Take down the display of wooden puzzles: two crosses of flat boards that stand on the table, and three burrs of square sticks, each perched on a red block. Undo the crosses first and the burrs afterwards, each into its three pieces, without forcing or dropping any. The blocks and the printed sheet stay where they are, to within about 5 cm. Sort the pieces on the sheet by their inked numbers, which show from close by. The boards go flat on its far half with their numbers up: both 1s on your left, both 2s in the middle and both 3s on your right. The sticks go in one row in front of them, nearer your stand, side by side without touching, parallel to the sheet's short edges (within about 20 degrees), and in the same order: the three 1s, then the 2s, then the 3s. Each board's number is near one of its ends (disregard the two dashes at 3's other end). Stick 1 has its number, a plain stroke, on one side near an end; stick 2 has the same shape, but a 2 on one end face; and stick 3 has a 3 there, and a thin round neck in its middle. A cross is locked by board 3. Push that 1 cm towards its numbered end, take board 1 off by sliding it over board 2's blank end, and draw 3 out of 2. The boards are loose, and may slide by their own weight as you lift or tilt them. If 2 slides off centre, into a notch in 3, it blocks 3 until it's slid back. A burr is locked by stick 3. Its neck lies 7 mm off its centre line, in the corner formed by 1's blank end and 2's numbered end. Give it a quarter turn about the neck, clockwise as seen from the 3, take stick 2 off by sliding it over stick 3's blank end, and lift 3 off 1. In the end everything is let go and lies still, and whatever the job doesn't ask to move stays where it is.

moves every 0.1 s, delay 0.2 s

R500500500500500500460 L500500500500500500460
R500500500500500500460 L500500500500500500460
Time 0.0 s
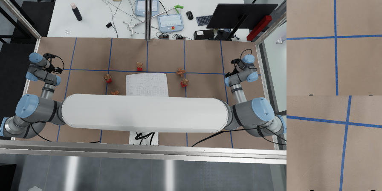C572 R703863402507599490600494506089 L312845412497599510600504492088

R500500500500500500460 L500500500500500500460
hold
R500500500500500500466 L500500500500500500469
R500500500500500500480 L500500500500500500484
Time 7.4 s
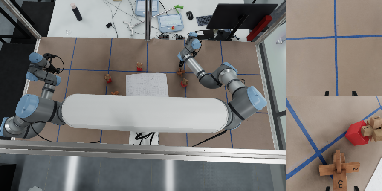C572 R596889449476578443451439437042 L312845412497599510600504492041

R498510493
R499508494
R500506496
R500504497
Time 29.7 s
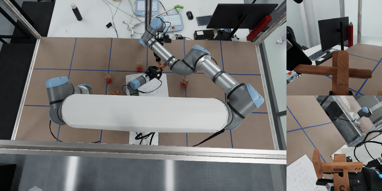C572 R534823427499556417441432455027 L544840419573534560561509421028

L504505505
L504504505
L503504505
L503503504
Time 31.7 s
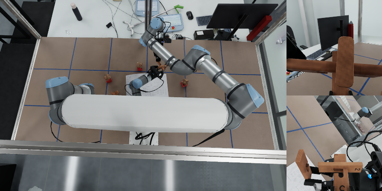C572 R534823427499556417441432455027 L548844422573534560561509421028

hold
L498503501499500501490
L493512501495498502490
L483527501489496504490
L470544500481492507490
L455561499474488509490
L438575497467483511490
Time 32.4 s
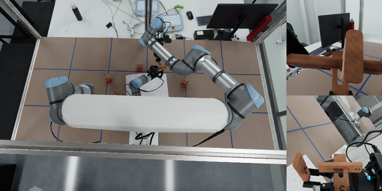C572 R534823427499556417441432455027 L547847423571537559562507422028

L421584494463477513490
L405589489460471514490
L422569490469476512490
L411567485468472512490
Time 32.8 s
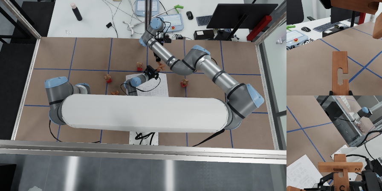C572 R534823427499556417441432455027 L534863423560558556571495430028

L402564481469468513490
L388563476468463515490
L409548479475469512490
L405543476477467513490
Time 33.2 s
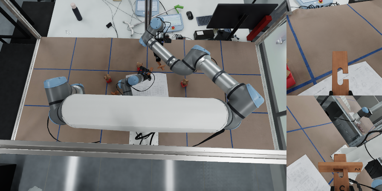C572 R534823427499556417441432455027 L513881421539578548586487451028

L407536473479467513490
L408532472481467513490
L416526473484470512490
L434518478488477509490
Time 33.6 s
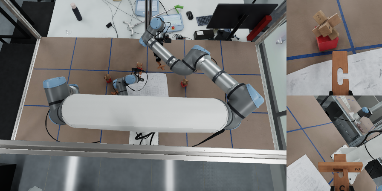C572 R534823427499556417441432455027 L489892417517591539597491479028

L455511484492484506490
L473506490496491504490
L486503494498495502490
L493501497
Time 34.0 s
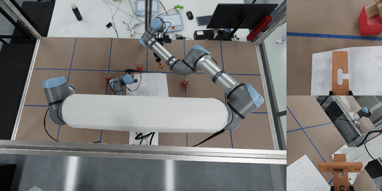C572 R534823427499556417441432455027 L473897412502595530600498501028

L496500498
L498500499
hold
hold
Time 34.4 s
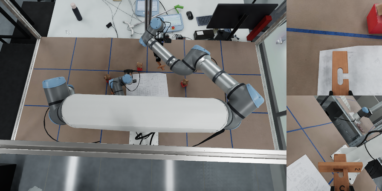C572 R534823427499556417441432455027 L470898411499596529600499504028

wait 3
L500506500
L500512500501500500490
L500518500502500501490
L500521499
L500520499
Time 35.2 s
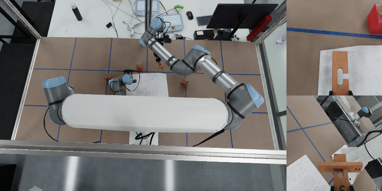C572 R534823427499556417441432455027 L470898411499596530600499504028

L500518499
L501514499
L501510500
L501507500
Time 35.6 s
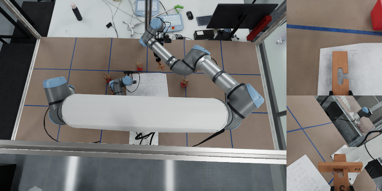C572 R534823427499556417441432455027 L470903411499595531600500504028

L501504500
L501502500500500500514
L501501500501500500511
L501500500500500500511
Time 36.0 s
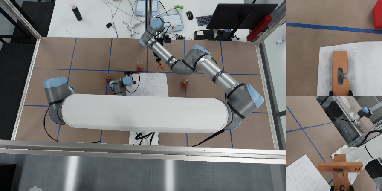C572 R534823427499556417441432455027 L469905411498595531600500504028

L501499500500500500511
L501495500500500500507
L501492500
L500484500
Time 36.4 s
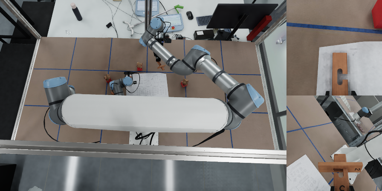C572 R534823427499556417441432455027 L470905411498595531600500504039

L501476500
L500469501
L499464501
L498471501
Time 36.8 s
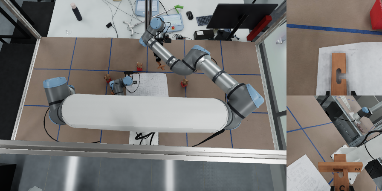C572 R534823427499556417441432455027 L470902411498595531600500504038

L498479500
L498487500
L498493500
L498496501
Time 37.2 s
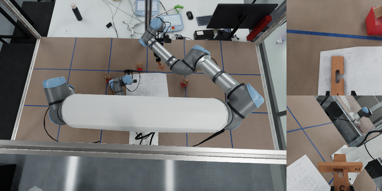C572 R534823427499556417441432455027 L470895411499595531600500504038

L498498501
L498498501
L498499501
hold
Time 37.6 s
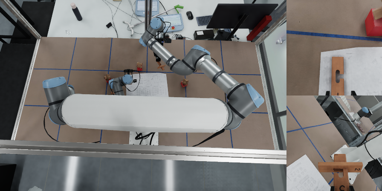C572 R534823427499556417441432455027 L470894411498595531600500504038

hold
hold
hold
L502500500
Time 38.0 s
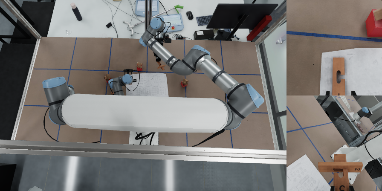C572 R534823427499556417441432455027 L470894411498595531600500504038

L504499503500503499500
L508497506501506498500
L513494511502510497500
L518490517503515496500
L523486522504519495500
L527481526506523494500
L531477530508527493500
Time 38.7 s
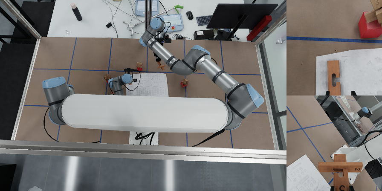C572 R534823427499556417441432455027 L472892413503595532600498496038

L534472533510531493500
L536467536513534493500
L537461538516537493500
L537455540519540493500
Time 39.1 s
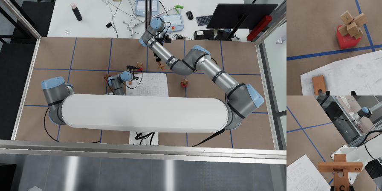C572 R534823427499556417441432455027 L480887420516592536597493475038

L537450540522542494500
L536444540525543495500
L534440539529544495500
L531435538532545496500
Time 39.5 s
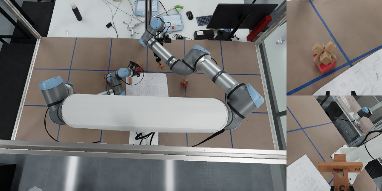C572 R534823427499556417441432455027 L488879428532586540585493448038

L528431535536544497500
L524428532539544498500
L520425529542542499500
L515424525544541499500
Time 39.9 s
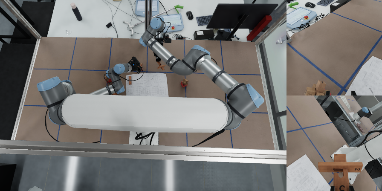C572 R534823427499556417441432455027 L497862437554572544557508418038

L511423521546539500500
L506424517548537500500
L502425513549534500500
L499428509549531501500
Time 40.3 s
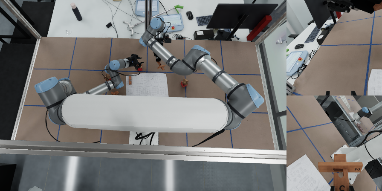C572 R534823427499556417441432455027 L501844444571555544527538411038

L496431506549528501500
L493435503548525501500
L491439500546523501500
L489444498544520501500
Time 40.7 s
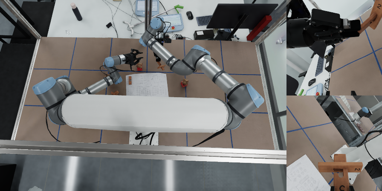C572 R534823427499556417441432455027 L502827446584536542505571429038

L488450496541518500500
L488456495537515500500
L488463495533512500500
L489469495528510500500
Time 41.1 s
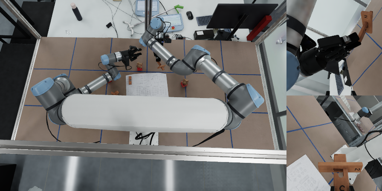C572 R534823427499556417441432455027 L499813446591520536496591460038

L491476496522507500500
L494483497516505500500
L496489498510503500500
L498494499506502500500
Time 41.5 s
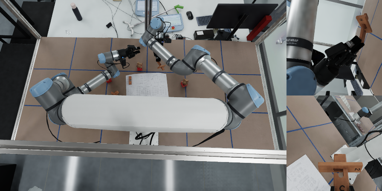C572 R534823427499556417441432455027 L497806445594512532494598482038

L499496500503501500500
L500498501
hold
hold
